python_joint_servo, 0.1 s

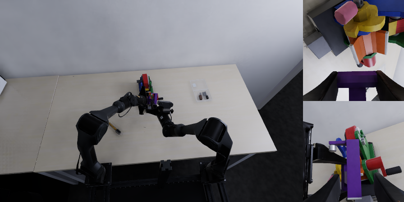R joints 56 108 -45 52 -49 -2, 356 -9 157, 92 29 -28, 17 -91 -38, 40. L joints -30 108 -65 -36 14 -72, 399 37 124, 51 -44 -74, 78 -12 61, 47. Camera -173 20 1005, 54 0 -84, -2 -100 -1
right.servo_j([0.975, 1.887, -0.791, 0.903, -0.862, -0.032])
right.gripper.move(0.040)
left.servo_j([-0.523, 1.877, -1.134, -0.628, 0.248, -1.263])
left.gripper.move(0.047)

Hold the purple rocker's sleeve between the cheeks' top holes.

right.servo_j([0.970, 1.892, -0.798, 0.897, -0.848, -0.032])
left.gripper.move(0.002)
